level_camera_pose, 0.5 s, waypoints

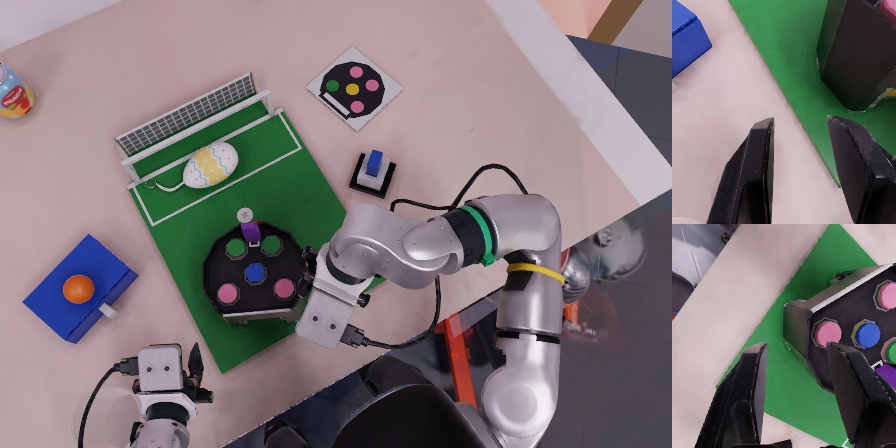R -23 737 149, -32 93 -18, -90 -24 36, 35. L -210 828 95, -4 61 79, 100 -1 6, 30. Camera 915, 0 95 32, 100 0 0
R494684287468593482410476536035 L448707274496561579600499506030

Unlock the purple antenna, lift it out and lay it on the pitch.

R479685300489596527401487505034 L428713283454573551578506563028
